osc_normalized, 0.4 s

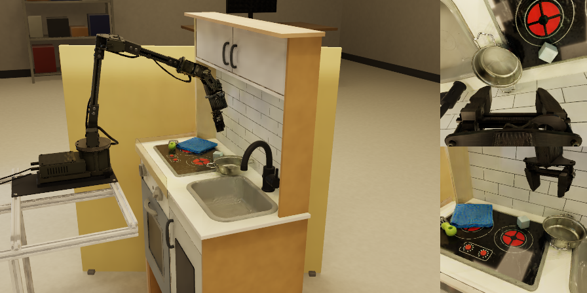R 359 -79 127, 24 -23 -94, 33 93 -14, 56. Camera -127 -1312 538, 34 88 -34, 93 -36 1

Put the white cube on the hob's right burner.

[0.049, 0.125, -0.178, 0.181, 0.083, -0.279, -1.00]
